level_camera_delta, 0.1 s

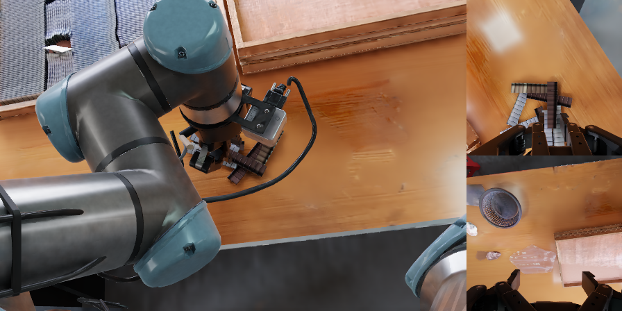R 379 301 353, 1 88 48, -100 0 2, 88. L -67 668 305, 2 100 7, -47 7 -88, 26. Camera 713, -8 91 40, 100 9 0

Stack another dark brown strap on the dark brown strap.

L500502500500500500499
